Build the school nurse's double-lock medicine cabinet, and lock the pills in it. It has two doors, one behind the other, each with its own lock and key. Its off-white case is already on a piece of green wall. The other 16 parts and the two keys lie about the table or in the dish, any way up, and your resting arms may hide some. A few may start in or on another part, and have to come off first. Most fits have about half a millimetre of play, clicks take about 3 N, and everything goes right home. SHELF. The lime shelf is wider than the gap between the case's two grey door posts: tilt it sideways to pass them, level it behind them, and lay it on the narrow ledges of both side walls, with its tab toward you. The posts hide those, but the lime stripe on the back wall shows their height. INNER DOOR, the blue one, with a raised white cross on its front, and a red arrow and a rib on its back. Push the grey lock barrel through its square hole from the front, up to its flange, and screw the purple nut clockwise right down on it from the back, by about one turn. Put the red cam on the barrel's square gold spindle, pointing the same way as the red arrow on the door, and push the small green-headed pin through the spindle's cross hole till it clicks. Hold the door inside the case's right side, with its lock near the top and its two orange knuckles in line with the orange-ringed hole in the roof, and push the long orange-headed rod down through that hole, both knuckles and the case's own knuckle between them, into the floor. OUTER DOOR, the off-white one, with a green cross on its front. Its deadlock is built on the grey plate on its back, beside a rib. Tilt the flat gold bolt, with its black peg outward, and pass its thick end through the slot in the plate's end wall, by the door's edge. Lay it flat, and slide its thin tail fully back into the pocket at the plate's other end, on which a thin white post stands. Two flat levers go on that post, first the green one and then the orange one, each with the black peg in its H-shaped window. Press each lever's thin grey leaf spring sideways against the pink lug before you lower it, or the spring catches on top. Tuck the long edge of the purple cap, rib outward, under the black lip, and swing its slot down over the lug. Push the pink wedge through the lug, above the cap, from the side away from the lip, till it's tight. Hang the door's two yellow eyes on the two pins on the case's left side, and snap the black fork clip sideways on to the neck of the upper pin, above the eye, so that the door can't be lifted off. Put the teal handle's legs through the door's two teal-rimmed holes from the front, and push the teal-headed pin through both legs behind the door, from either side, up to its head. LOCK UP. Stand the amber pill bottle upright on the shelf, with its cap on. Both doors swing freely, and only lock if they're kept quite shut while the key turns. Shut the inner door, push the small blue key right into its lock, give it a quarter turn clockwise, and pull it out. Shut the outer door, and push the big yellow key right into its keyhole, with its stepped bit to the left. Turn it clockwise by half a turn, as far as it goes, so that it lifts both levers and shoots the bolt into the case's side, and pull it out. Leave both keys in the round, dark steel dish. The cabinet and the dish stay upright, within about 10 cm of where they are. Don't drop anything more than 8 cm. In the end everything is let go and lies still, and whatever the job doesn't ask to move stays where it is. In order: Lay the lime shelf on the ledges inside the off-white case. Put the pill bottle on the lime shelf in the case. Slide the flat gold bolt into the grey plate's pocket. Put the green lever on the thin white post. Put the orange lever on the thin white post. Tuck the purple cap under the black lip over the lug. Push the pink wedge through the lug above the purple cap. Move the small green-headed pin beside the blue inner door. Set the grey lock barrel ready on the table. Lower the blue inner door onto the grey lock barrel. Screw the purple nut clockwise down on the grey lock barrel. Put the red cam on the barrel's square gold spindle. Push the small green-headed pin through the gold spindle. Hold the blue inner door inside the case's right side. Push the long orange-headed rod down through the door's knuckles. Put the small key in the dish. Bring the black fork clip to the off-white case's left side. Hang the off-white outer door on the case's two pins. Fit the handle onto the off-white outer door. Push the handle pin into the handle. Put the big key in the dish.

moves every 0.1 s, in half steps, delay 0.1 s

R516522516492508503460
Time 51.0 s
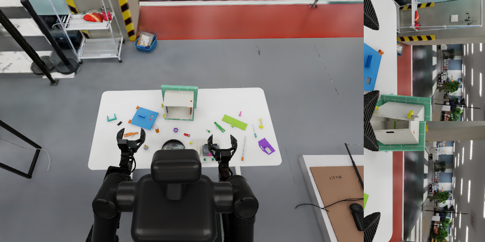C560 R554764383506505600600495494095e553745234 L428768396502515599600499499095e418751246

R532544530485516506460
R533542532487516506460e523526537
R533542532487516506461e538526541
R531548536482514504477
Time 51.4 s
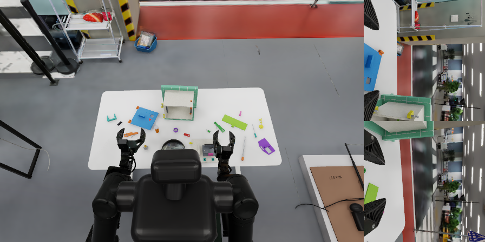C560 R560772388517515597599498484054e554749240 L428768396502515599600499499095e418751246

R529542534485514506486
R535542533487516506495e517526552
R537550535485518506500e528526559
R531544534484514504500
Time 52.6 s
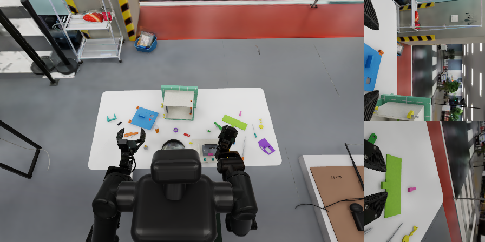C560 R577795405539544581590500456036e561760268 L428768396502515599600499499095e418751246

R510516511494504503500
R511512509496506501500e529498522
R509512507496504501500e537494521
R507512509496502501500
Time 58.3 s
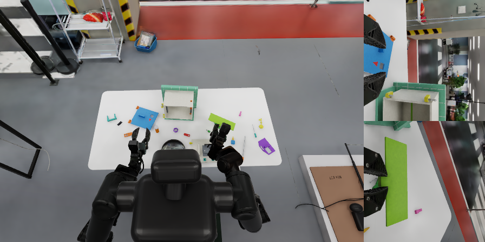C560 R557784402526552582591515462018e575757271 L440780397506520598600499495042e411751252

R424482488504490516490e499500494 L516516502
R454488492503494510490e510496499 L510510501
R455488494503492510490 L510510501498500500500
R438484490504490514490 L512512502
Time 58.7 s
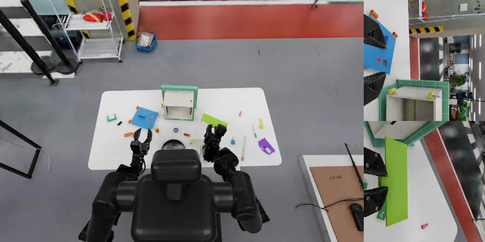C560 R545781400517552584591524467018e574757270 L443782397506521598600499494042e412752253

R426482488504490516490 L516516502498502498500
R453488492503494510490 L510510501e491500507
R453488492503494510490e504498499 L510508501e489500510
R438486490504492514490e504498501 L512512502498502502500
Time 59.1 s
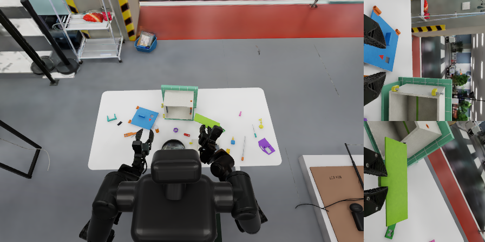C560 R534779398508551586591532473018e572758269 L445784397507522597600498493042e412753254

R426484488504488516490 L516516502
R454488492503492510490 L508508501
R454486492503494510490 L510510501
R438484490504492514490 L512512502498502500500
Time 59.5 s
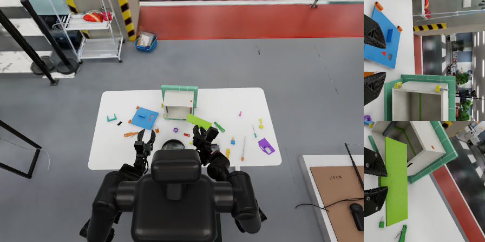C560 R523777397499549587589540479018e571758269 L447787398508523597600499492042e412753256

R425482486504488516490e494502503 L516516502
R456488490503494510490e509498509 L510508501
R454490492503494510490 L512510500
R438490490504490512490 L514512502498500498500
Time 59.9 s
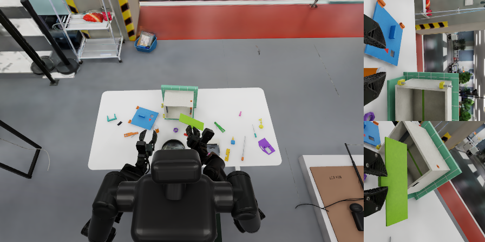C560 R512773395490546588586549485018e570758270 L450789398509524597600499491042e413754257

R426486490504488516490 L516516500e495502511
R457492494501494510490 L508508501e491500509
R463508511501496506490e497504525 L512512500498504502500
R455518526503496508490e495506539 L518516501
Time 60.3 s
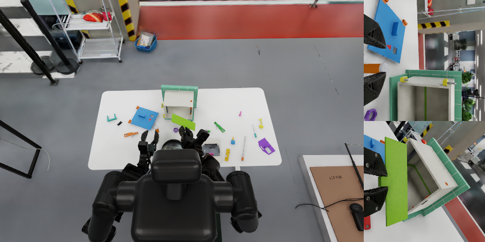C560 R500772394481543588582556491018e567759271 L452791398509525596600499491042e413755258

R461518522503494506490 L516516502
R479522521 L512510500
R489522526 L508508501
R493522525 L508508501498502498500
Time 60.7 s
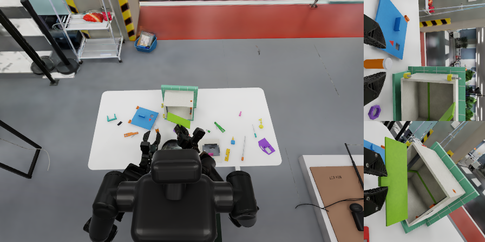C560 R494776399477541588581558494018e566760276 L455794398510525596599499490042e414755259

R495516521e511500533 L506506501
R496514517e517498534 L504502501
R496512513
R495512509 L504504501e491500509
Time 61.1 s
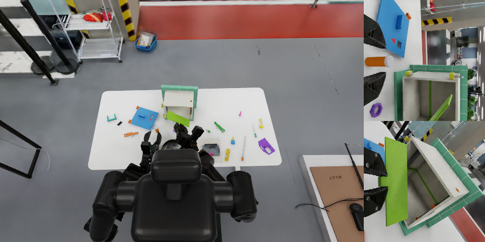C560 R493779403477541589581559494018e566760281 L456795398511526596599498489042e414755260

R497508510 L504502501e489500510
R497508510 L504504501
R498508512e510496525 L504504499
R499506508e511496521
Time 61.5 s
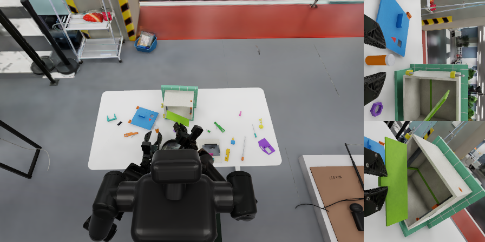C560 R493781405477541588581559494018e566760283 L456795398511526596599498489042e413755261

hold
hold
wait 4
R502500530
R504500560
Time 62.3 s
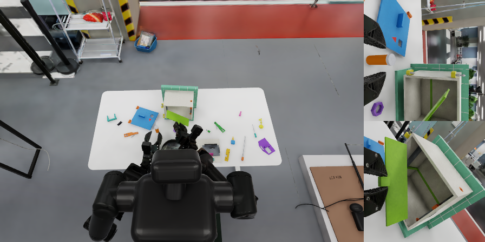C560 R492782407477541588581559494018e567760286 L457796398511526596599498489042e413756261

R506494560
R506496560
R503500566e494490559
R506496560e500488557
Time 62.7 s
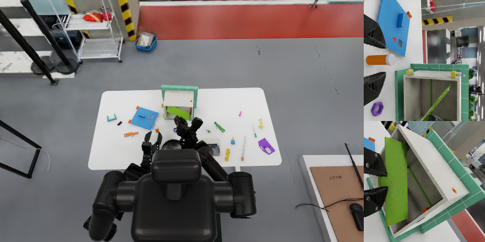C560 R493782419477541588581559494018e564759295 L457796398511526596599498489042e413756261

R505498552502502498490
R502500544
R500498540
R503498534e507488533
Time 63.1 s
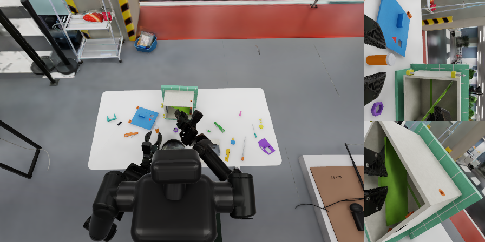C560 R494781429478541589581558493018e563758304 L457796398511526596599498489042e413756261

R502500526e510486531
R501500518
R498500512
R498498512
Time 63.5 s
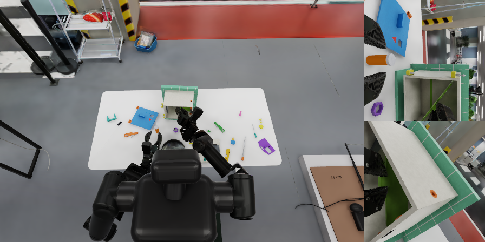C560 R495782434479541589581558493018e564756309 L457796398511526596599498489042e413756261

R498498514
R500500514e509488521
R500500514e511488523
R499500510
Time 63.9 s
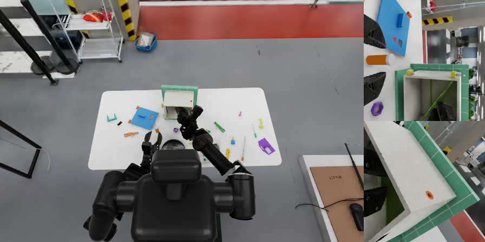C560 R495781437478541589581558493018e564754312 L457796398511526596599498489042e413756261

hold
hold
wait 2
R492496503500500488490
R488496504500500474490
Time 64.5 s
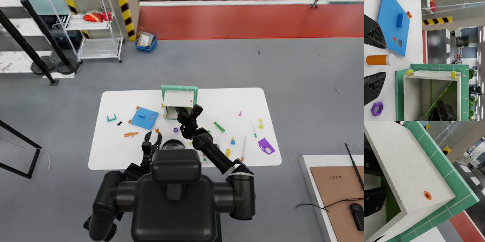C560 R495782438479541589582556493018e564753314 L457796398511526596599498489042e413756261

R488494504500498470490
R494494503498498470490
R500496502498500470490
R502496502500500470490
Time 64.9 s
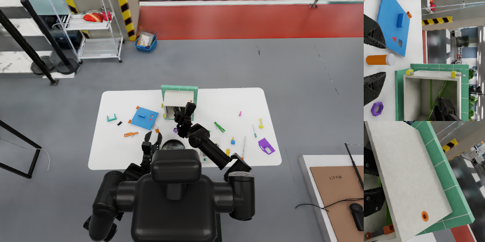C560 R493781438488546588592538493018e563751319 L457796398511526596599498489042e413756261

R504508501500500470490e499478536
R504518501498500470490e497476535
R504514501499500480490
R502512502500500484490
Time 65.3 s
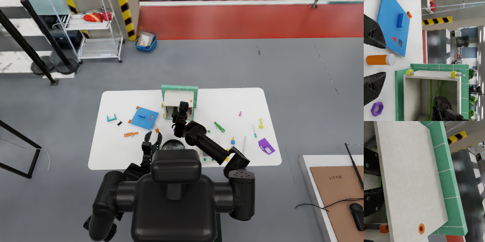C560 R494783438498548588598519492018e561747325 L457796398511526596599498489042e413756261

R502512502500500484490
R500514502500500484490
R502514502498500484490
R502514502498500484490e495486519
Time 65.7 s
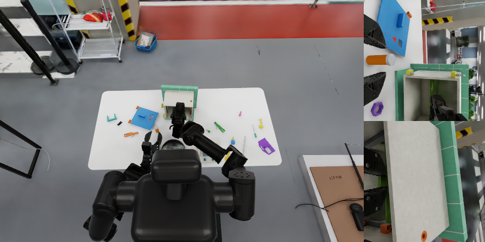C560 R494786438503549587599508492018e559746327 L457796398511526596599498489042e413756261

R500512502500500486490e495484519
R500510502501500490490
R500504502
hold
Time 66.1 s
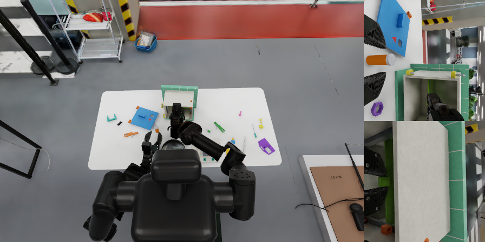C560 R494788438507549587600500492018e558744330 L457796398511526596599498489042e413756261

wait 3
R500500500
R500500500500502500514
R500500500500502500509
R500500500500500500507
hold
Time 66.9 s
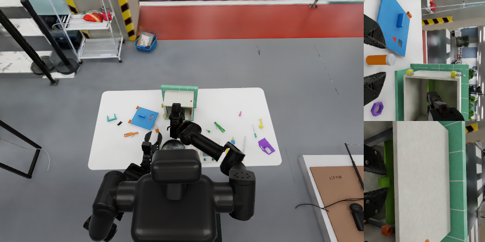C560 R493788438507549587600500492025e557744330 L457796398511526596599498489042e413756261

hold
hold
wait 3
R500492484
R498484472
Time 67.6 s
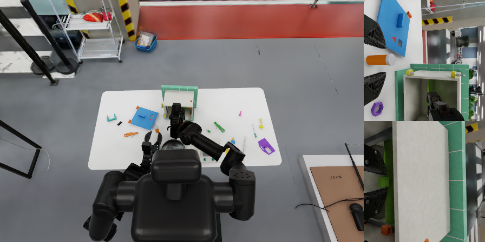C560 R494788437508549587600499492025e558744330 L457796398511526596599498489042e413756261

R496486470
R496492482
R498496484e513494504
R498494482e515492506
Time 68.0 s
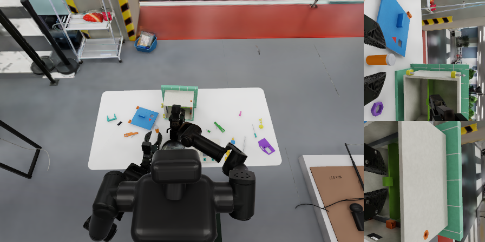C560 R494785433508549587600499491025e560745328 L457796398511526596599498489042e413756261

R498490486
R496492486
R498494486
R498496484
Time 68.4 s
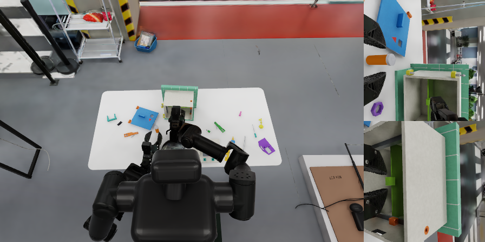C560 R493783430508549587600499491025e562744329 L457796398511526596599498489042e413756261

R498498486
R499500492
R499502496
hold
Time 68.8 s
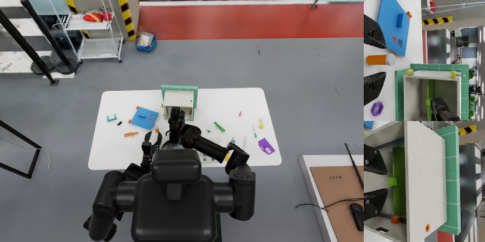C560 R493782428508549587600500492025e563745328 L457796398511526596599498489042e413755261

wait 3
L470496500
L441492500
L432490501
L434490501
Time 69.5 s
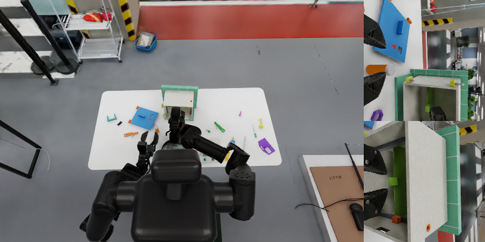C560 R493782428508549587600499492025e563745328 L449795398511526596599498489042e409754260

L431490500
L436490501
L436490501
L433490499
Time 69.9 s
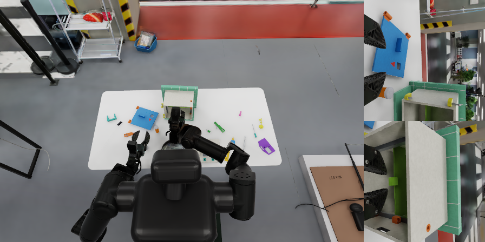C560 R493782428508549587600499492025e563745328 L437793399511526596599498489042e403750258

L435492499
L462498499
L470498500
L469498498
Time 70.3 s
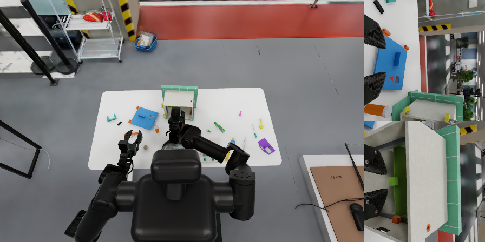C560 R493782428508549587600499492025e563745328 L426792399511526596599498489042e399747257

L465498499
L474498500
L480498499
L482500499
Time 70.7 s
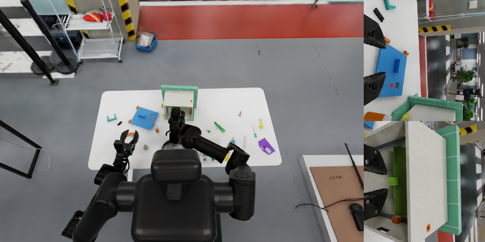C560 R493782428508549587600499492025e563745328 L421791399511526596599498489042e397745256

L484500498
L484500500
L484498500
L488500500
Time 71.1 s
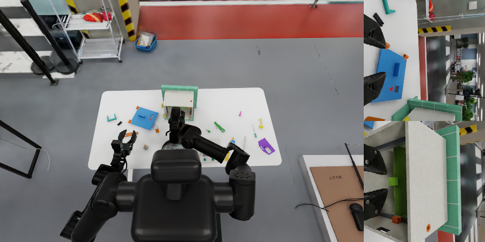C560 R493782428508549587600499492025e563745328 L418791399511526596599498489042e396744256

L494500499
hold
hold
hold
R477510481502490502515
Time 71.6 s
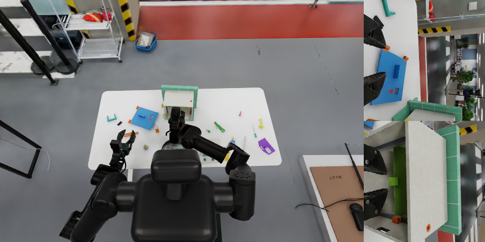C560 R493782428508549587600499492025e563745328 L417791399511526596599498489042e395744256

R454518462506480501515
R447524451506476501511
R447522453506476501505
R449520453508476501500
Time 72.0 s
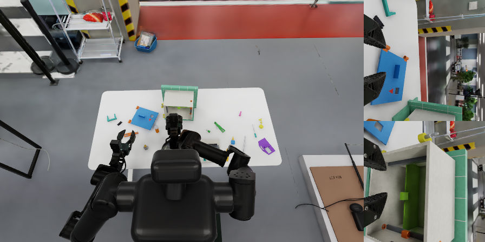C560 R485786421495545589600500505039e565746325 L417791399511526596599498489042e395744256

R447522453508476501500
R447524453506476501500
R447522453506476503500
R453520456506478501500
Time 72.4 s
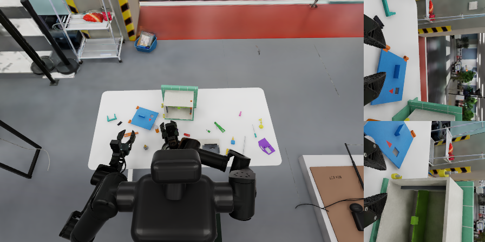C560 R474790411479540589597500523040e567748322 L417791399511526596599498489042e395744256

R472514472504486499500
R477510479502490502500
R477510481504490501500
R479514479504490499500
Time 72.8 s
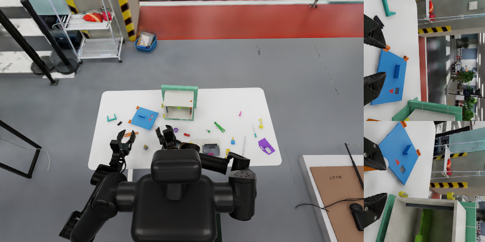C560 R467792405469537588594500533040e567749320 L417791399511526596599498489042e395744256

R481510482502492500500
R484506488502492502500
R484504490502494502500
R491506491502496500500
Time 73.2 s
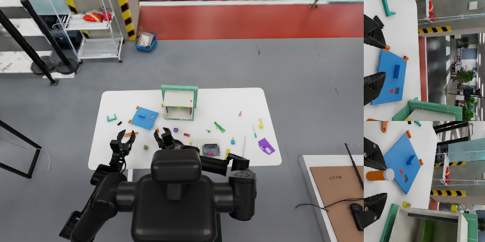C560 R463794402464535586592500539040e567750319 L417791399511526596599498489042e395744256

R489506491502496500500
R489504491502494500500
R489504491
R494502497
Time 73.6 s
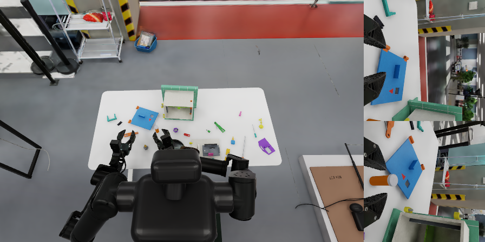C560 R461795399461535585591499542040e567750319 L417791399511526596599498489042e395744256

hold
hold
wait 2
R492514515
R487528526
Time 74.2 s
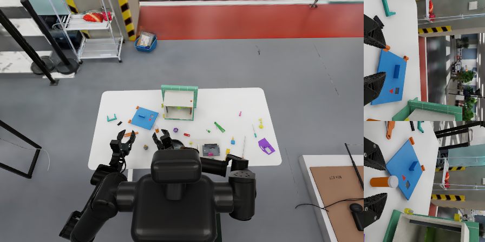C560 R460796400460534585591499542040e566750319 L417791399511526596599498489042e395744256

R492530529
R495524525500500500500
R497516519
R498514514
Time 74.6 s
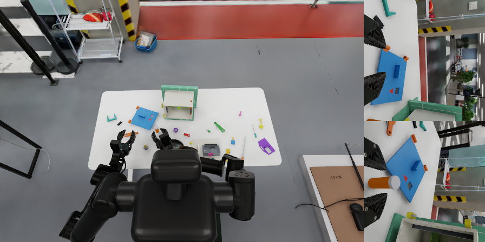C560 R458801404460534585590500543040e561751320 L417791399511526596599498489042e395744256

R496510513
R496510513
R496510513
R498510512
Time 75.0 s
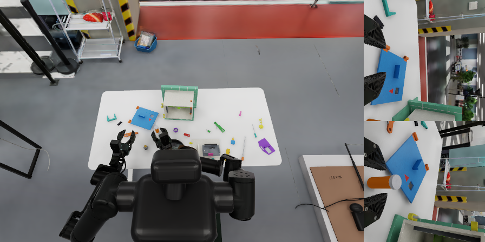C560 R457804406460534585590500543040e558751320 L417791399511526596599498489042e395744256

R497508510
R497506508
R499502506
hold
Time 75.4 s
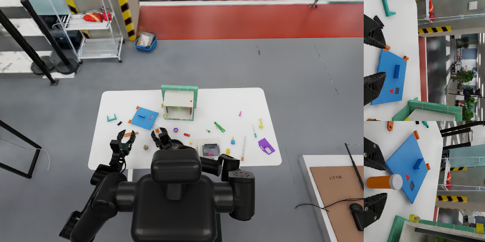C560 R457806408460534585590499543040e556751320 L417791399511526596599498489042e395744256

hold
hold
R500498502500500500460
R500498500500500500460
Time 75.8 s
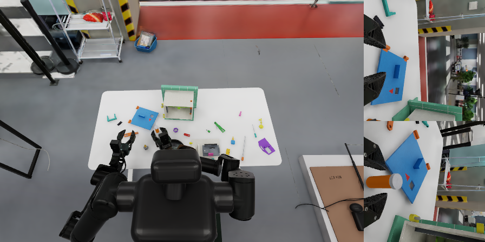C560 R457806408460534585590500543035e556751320 L417791399511526596599498489042e395744256

R500498500500500500470
R500500500500500500479
R500500500500500500479
R500500500500500500479
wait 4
R500474500
R500450500
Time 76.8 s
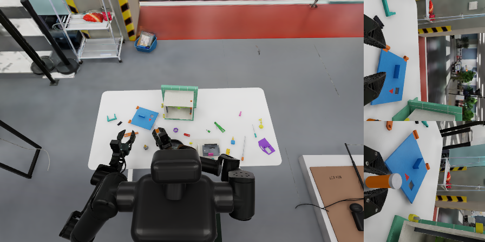C560 R457805408460535585590499543022e557751320 L417791399511526596599498489042e395744256

R505434505502502502490
R513436506502504502490
R538452511500514502490
R557462516500522502490
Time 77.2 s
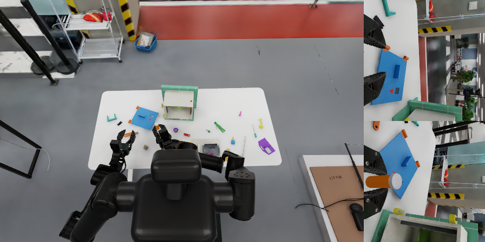C560 R460794409463534587592499539022e562749322 L417791399511526596599498489042e395744256

R557476514500520500490
R555476515500520500490
R561474516498524500490
R557474514498522500490
